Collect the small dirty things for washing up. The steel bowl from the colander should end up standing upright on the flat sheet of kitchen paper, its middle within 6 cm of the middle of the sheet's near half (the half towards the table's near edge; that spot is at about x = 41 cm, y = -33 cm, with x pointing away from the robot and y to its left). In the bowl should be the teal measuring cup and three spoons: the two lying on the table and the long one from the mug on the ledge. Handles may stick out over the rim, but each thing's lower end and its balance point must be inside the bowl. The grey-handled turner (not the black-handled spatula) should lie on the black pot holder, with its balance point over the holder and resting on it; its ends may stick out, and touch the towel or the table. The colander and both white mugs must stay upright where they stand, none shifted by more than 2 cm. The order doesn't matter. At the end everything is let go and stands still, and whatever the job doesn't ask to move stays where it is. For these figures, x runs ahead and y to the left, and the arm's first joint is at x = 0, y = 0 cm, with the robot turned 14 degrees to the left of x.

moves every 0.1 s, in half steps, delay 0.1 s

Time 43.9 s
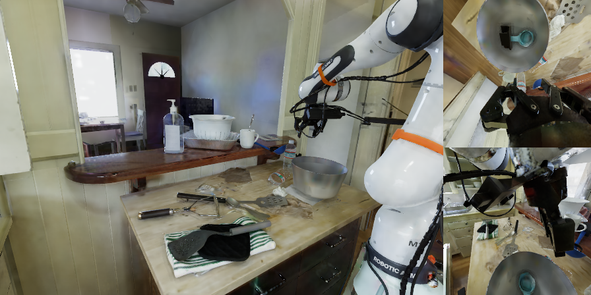C516 R598559516500593537400501498062e611469378

R365460638520516515493
R365458640520516515500
R363458640520516515500
R361460640520516515500
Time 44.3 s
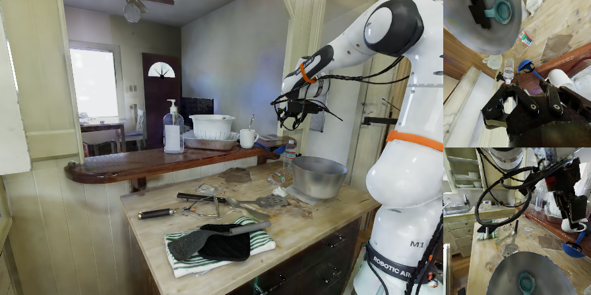C516 R579551533495588547400493503055e605472388

R359460639522516515500
R357460639522516517500
R364464632520514517500
R371470625518514515500
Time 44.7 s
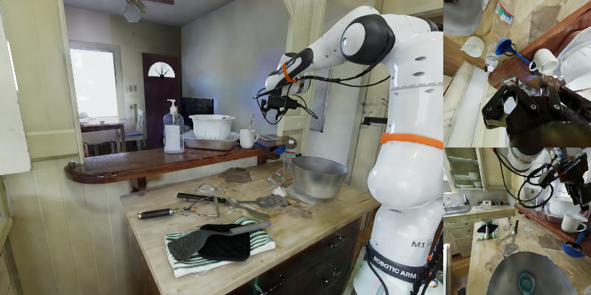C516 R560542549491581557402484507055e597476398

R396482604515512510495
R417492585511510508495
R443502559507506505500
R462508541504506503500
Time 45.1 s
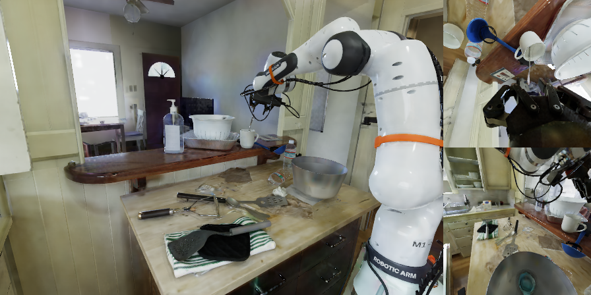C516 R548537560490577563403479509050e591482406

R474510527
R477512519
R480514515
R482518514
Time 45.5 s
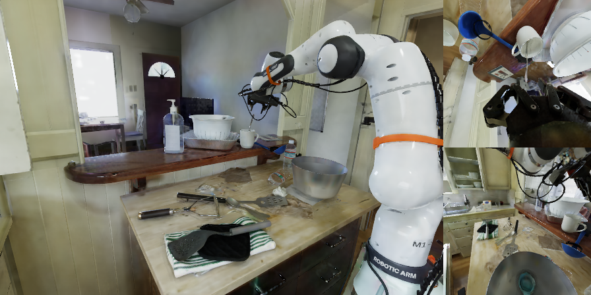C516 R547537561489576564403478510050e589483408

R484518512
R489514508
R493506505
hold
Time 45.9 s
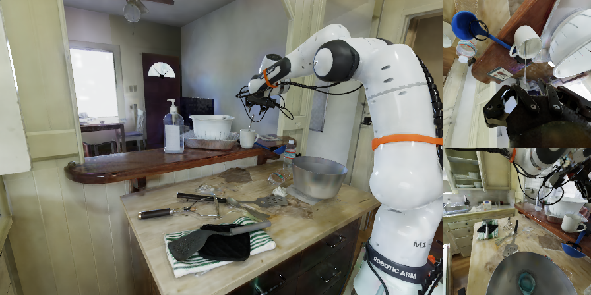C516 R545539563490576564403478511050e588485410

R502496498
R505496497
R503498494
R501500494
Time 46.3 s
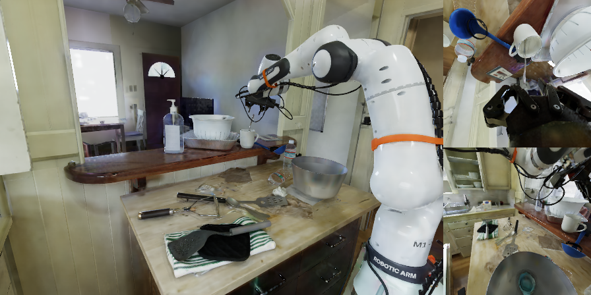C516 R545539564490576564403478511050e587485410

R501502494
R501500494
R501500494
R501498494
R501498494
R497512506500502500500
R495524518500504500500
R492548539500508500500
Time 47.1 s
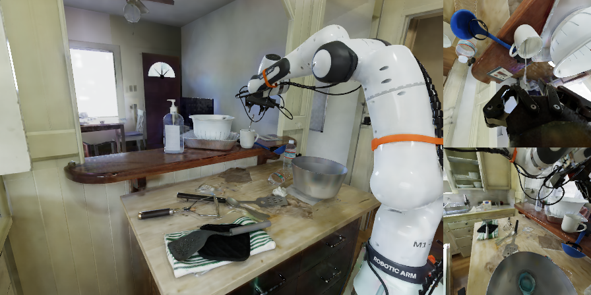C516 R545539563491577563403478512050e587486411

R489568561500512498500
R488572569502510498500
R490566571502508498500
R491550563
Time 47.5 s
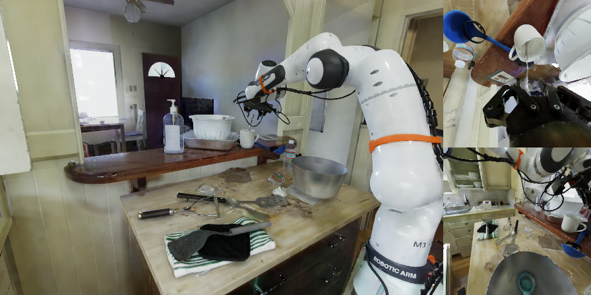C516 R544549568494578562403479516050e584490416

R496534556
R499522546
R501514538
R500510530
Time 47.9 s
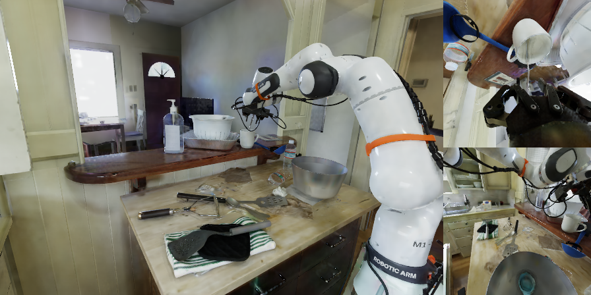C516 R543553573495578563404480517050e582495420

R501508524
R501506520504500501460
R501506518502500500460
R502506516502500500460
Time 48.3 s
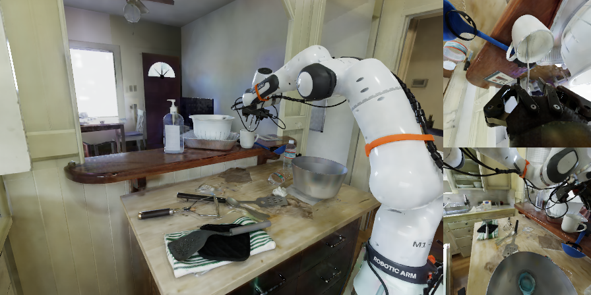C516 R543553574495577563404480517038e582497421

R500506514502500500463
R499506510502500502472
R497504506502500502482
R497500504502500502491
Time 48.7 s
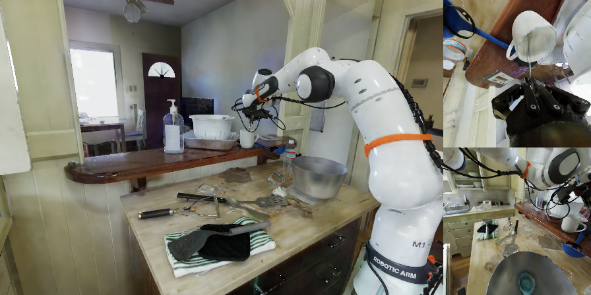C516 R544554576495577563404479517008e582498422

R498500502502500500492
R498500500502500500492
hold
hold
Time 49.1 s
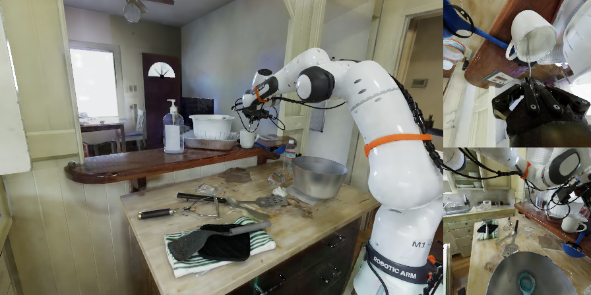C516 R543554576494577564404479517008e582498423

hold
hold
R502488500
R506476503
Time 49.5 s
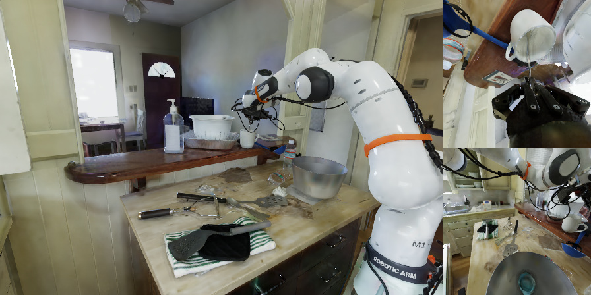C516 R543554576494576564404479517008e582498423

R507448507
R511426510
R511396506502502498492
R508374501507502497492
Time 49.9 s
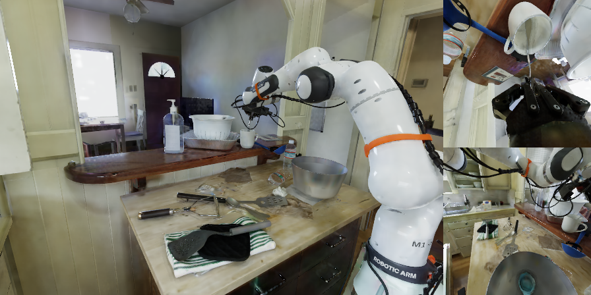C516 R543543579494574567404477516008e582498423

R507372495507502495492
R510380489507502493492
R512408488503502492492
R512434488501504492492
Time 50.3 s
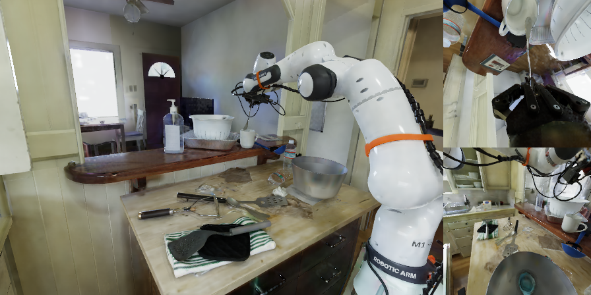C516 R543528579493571571404476515008e583497422

R512464490499504492492
R512482490497502492492
R510492489497502493492
R510496489497502493492
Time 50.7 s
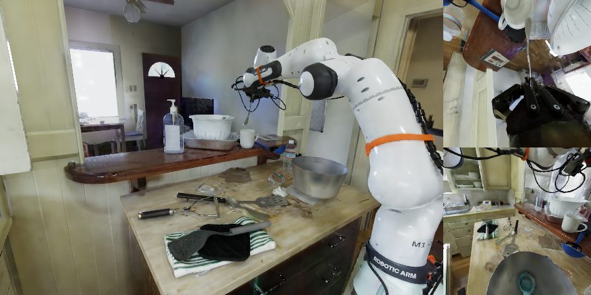C516 R543524579494570571404476515008e583496421

R510496489497502493492
R510496489497502493492
R509494491497502493492
R505494491
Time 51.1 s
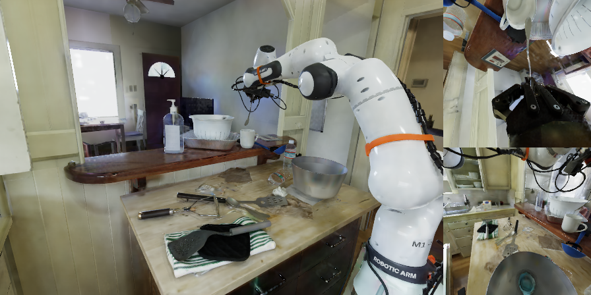C516 R544524579496571571404478516008e583496421

R503494492
R503498496
R502500498
hold
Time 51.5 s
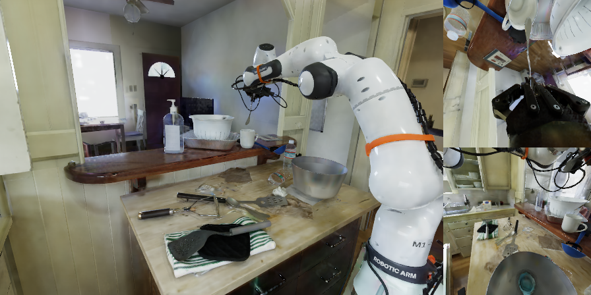C516 R544523578497571570404479516008e583495420

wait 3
R514502488496500499492
R527502478494498499492
R564500451484494498492
R593498427476490497492
R623502400469484493492
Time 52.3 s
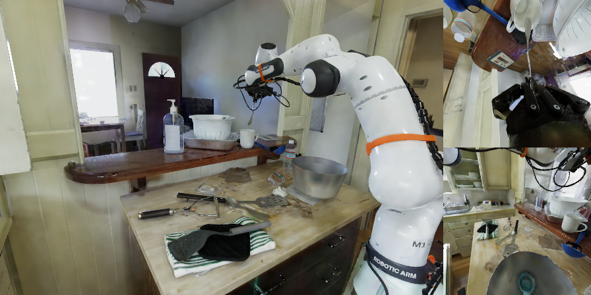C516 R552523575499575567403483518008e586492418

R632510380464478497492
R630534369462476497492
R622554368460474498492
R609584374462474499492
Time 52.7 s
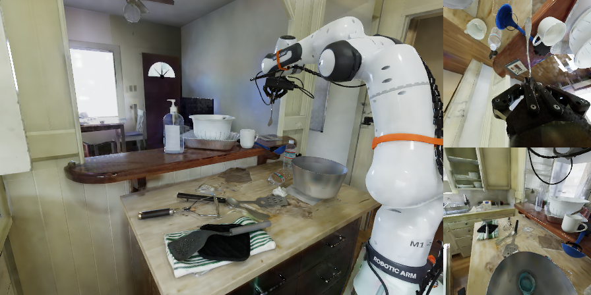C516 R575526560500586551402491515008e595483409

R597602385462474499492
R592616394464476499492
R591620400466476499492
R590620406466478499492
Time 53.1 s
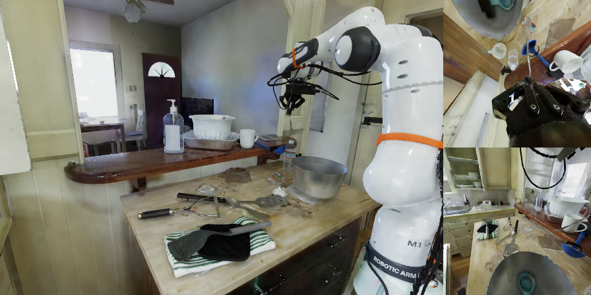C516 R593542544500595532400498508008e601478403

R594618408467478501492
R589616412467480501492
R587614415469480502492
R567618425477482503492
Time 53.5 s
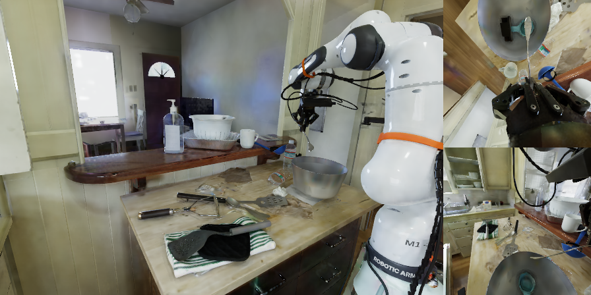C516 R609562529502599512400502500008e604477402

R552624435485486504492
R528630447493490505492
R514632460501494504492
R504626470505496505492
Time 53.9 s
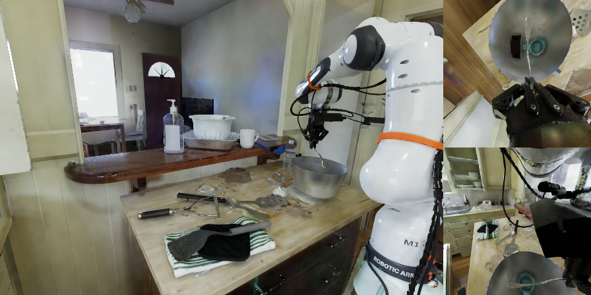C516 R616581518502600502400502495008e606477403

R501618478507496505492
R499596492509496505492
R497578504509498505492
R496556516509498505492
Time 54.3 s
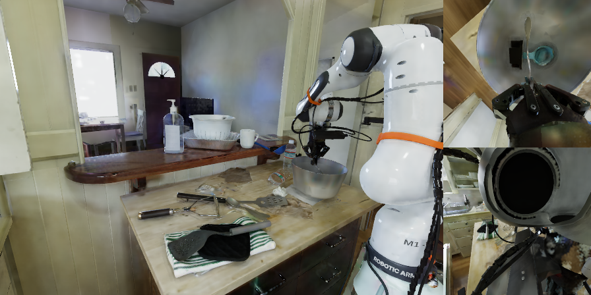C516 R617599512502600502400502495008e605478405

R495540521509498505492
R497528524507498505492
R499520524507498505492
R499512524507498505492
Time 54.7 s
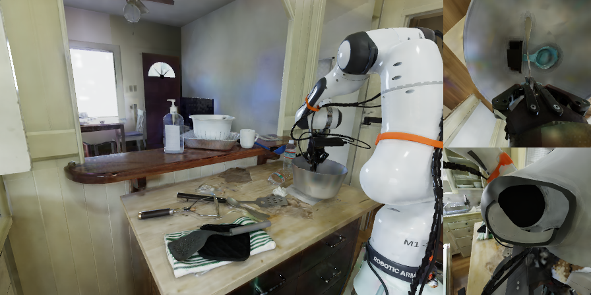C516 R617604512502600502400502495008e604479407

R499506524507498505492
R499502524507498505522
R499502524507498505522
R499502524507498505521
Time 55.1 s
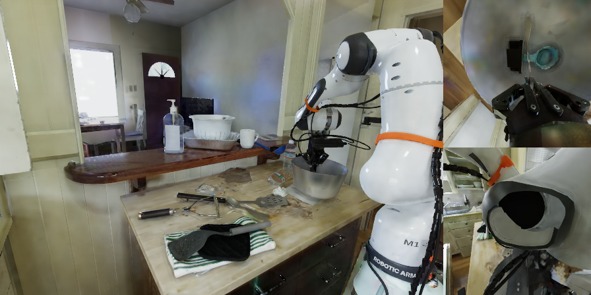C516 R617604512502600502400502494017e604480407

R499502524507498505512
R501502520508498503500
R504502517
R503502510
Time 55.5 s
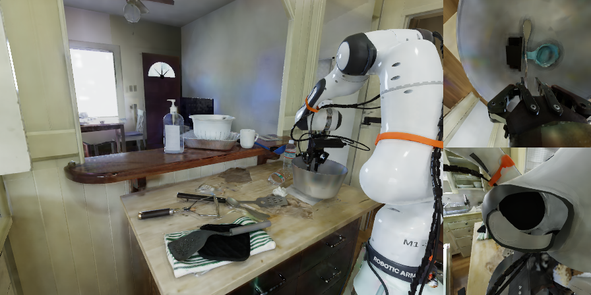C516 R616604514500600506400501494030e605480408

R499500506
hold
hold
hold
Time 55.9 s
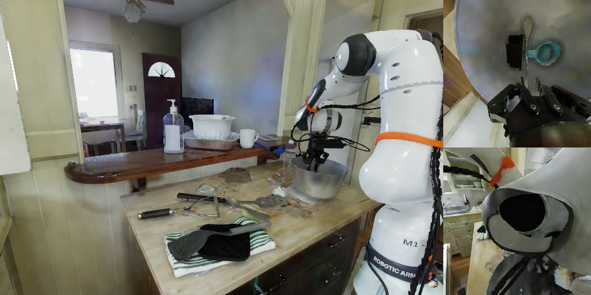C516 R616604515500600506400500493030e605480408

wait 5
R501486496
R501470492
R500432484
R500398472
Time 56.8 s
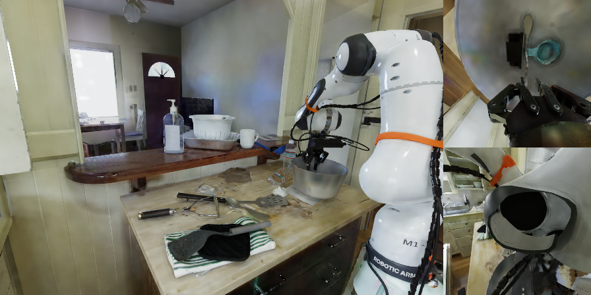C516 R616603516500600507400500493030e605479406

R477372446496496499500
R456360425496490499500
R415392403496480497500
R385432387496470497500
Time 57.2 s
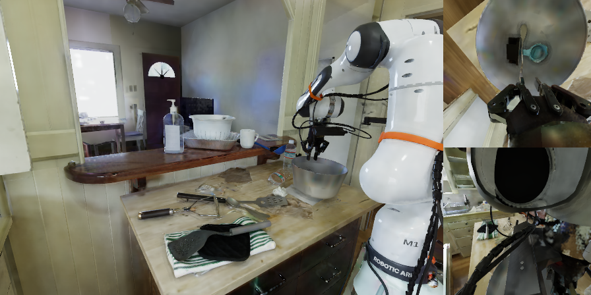C516 R608583510498600507401499485030e607474395

R366476376495466495500
R363502373495464495500
R368520376495462493500
R374528379497462493500
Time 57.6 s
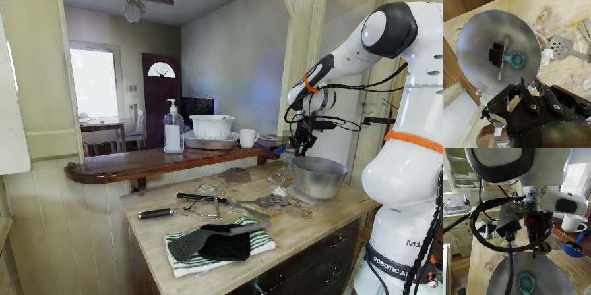C516 R588582497497600504405499468030e607471386

R379536386499462494500
R380542392503462496500
R384548396503460496500
R385550399503460496500
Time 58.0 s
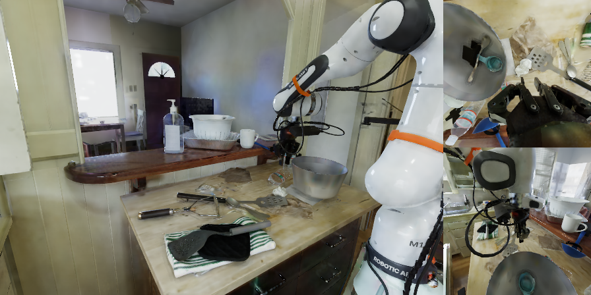C516 R567589483498600501414499450030e604470382

R385550401503458496500
R384550405503458496500
R384552409503458496500
R384556411501458496500
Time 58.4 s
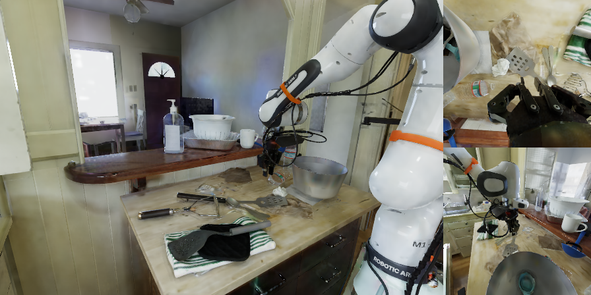C516 R544597467499600500428499431030e600470381

R394554420501462496500
R403552430500464498500
R430540452502472498500
R450528467502480498500
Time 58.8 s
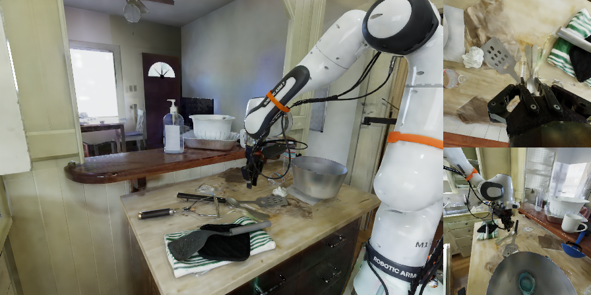C516 R530604456499600499439499421030e595471383

R476514486502488498500
R490506497502492498500
R499500504502494498500
hold
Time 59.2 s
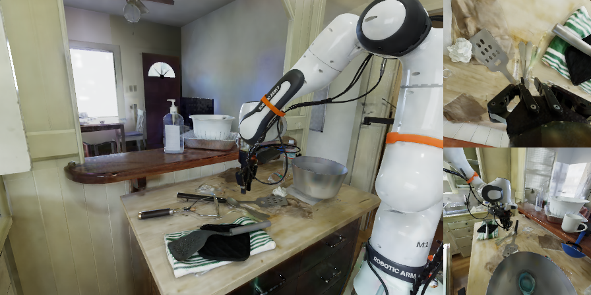C516 R526606454499600499443499418030e593472384

hold
hold
hold
hold
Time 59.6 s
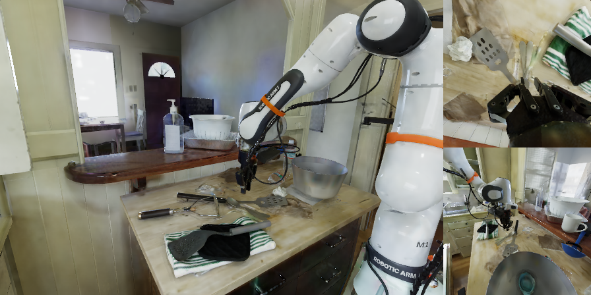C516 R526606454500600499444499417030e593472384

hold
hold
hold
hold
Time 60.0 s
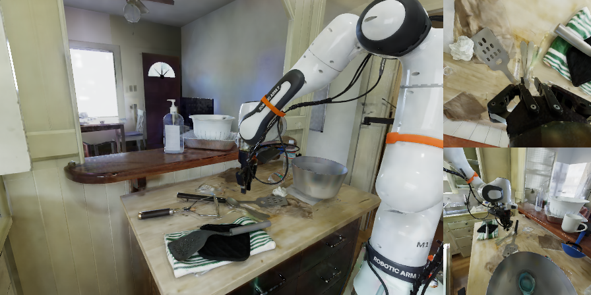C516 R527606455500600500444500417030e593472384

R500518498
R500534498500504500500
R500564498
R503590496
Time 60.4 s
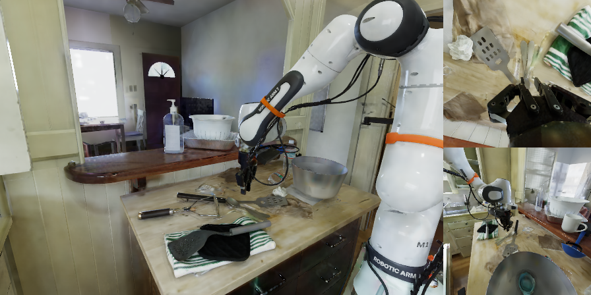C516 R526609455500600500444500417030e591473386

R503592494
R503586494
R501564496
R500548498
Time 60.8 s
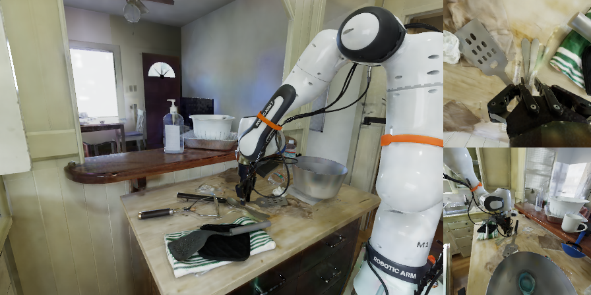C516 R527622454500600500445500417030e586476392

R498530498
R498520500
R498510500
R498504500
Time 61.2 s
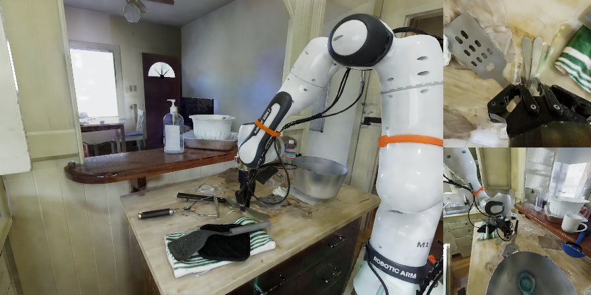C516 R527626454500600500445500417030e584478395

R498502500502506500470
R498500500502506500470
R500502498500504500473
R500502498500502500483
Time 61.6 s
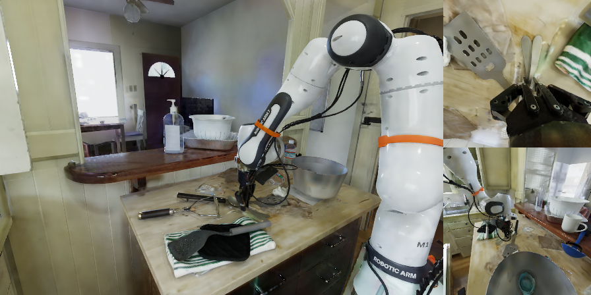C516 R526626454500600500443500418008e584478395

R502502498500502500491
R502502498500500500491
R502502498500500500492
hold
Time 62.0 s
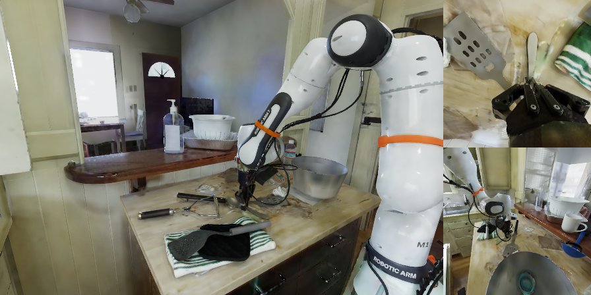C516 R526626454500600500443500418008e585477394

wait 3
R502484498
R502468498
R511428506
R523386511
R534356517
R542338520
R538360516
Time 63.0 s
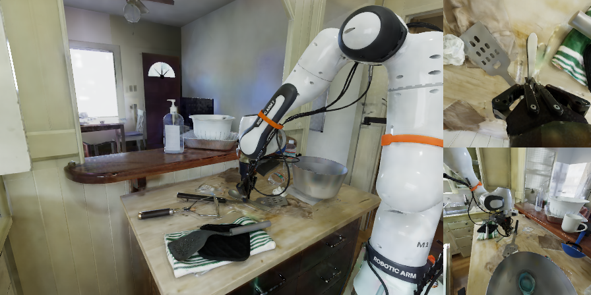C516 R529612457500600501441501419008e590474388

R531390508
R520430499
R511460495496496501492
R507478493494496501492
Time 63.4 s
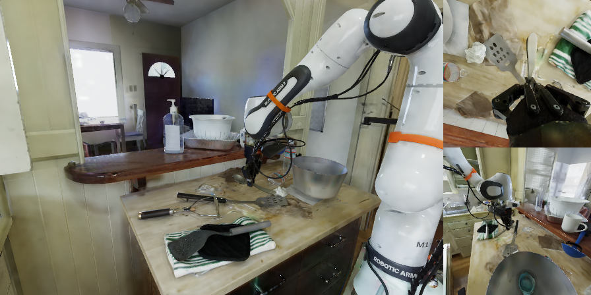C516 R532600459500600502441502419008e597471382

R505484493494496499492
R505484495494496501492
R505484495496496501492
R500482498
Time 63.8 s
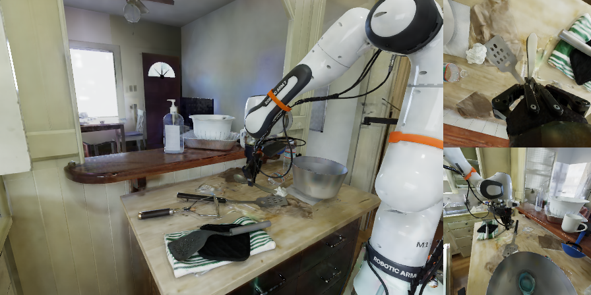C516 R533600459501600501442501419008e597471381

R498484498
R496488497
R496494497
hold
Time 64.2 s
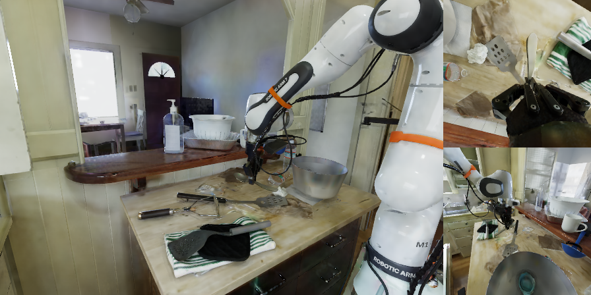C516 R533598458500600500443500418008e598470380

hold
hold
hold
hold
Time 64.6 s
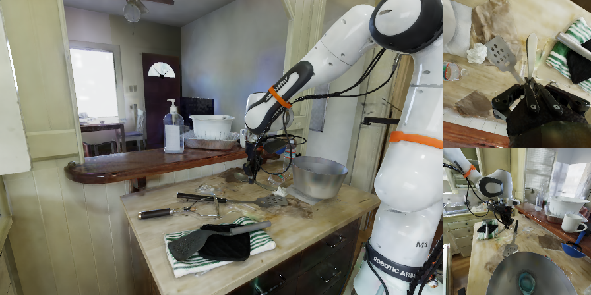C516 R533598458500600500442500418008e598470380

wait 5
R513494508498504498492
R526484514496510497492
R558460533494522497492
R584438548493532495492
R610414562491542495492
R626400569491548495492
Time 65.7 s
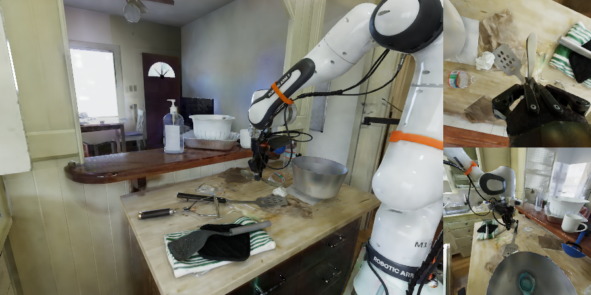C516 R544593464502600495433498426008e601470380

R635400572489552494492
R641408573489554492492
R643426575487556492492
R646440580487556490492
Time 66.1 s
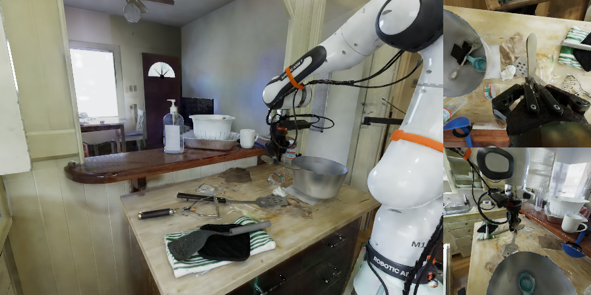C516 R566579475503599488416496445008e605469379

R648460584487556490492
R649474590488554488492
R648494594486556488492
R648506598484556488492
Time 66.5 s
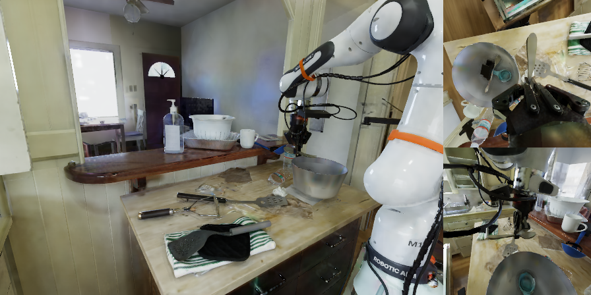C516 R590572486502598482405496470008e607471385

R624546591486548488492
R603582582487540490492
R560618559491526491492
R530638543495516493492
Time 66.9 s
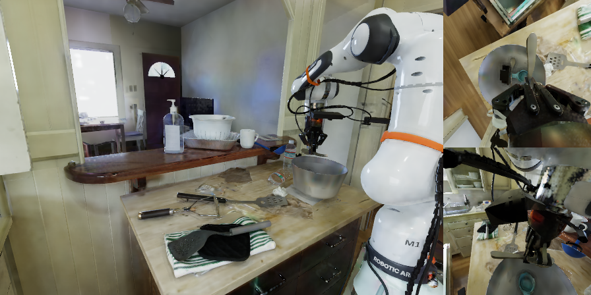C516 R608583496500597474400497491008e605476400

R509638534499508494492
R502628527501504494492
R501604518
R502584512
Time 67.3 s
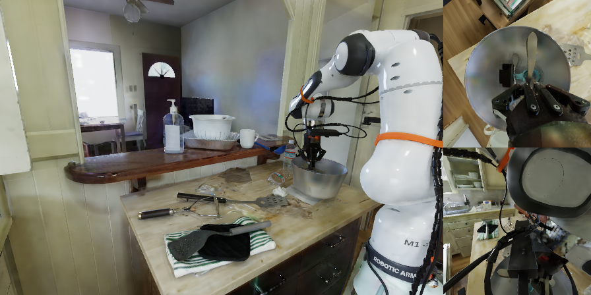C516 R609601499501596472400499493008e603481409

R501560508
R503544507
R503530507
R503522507
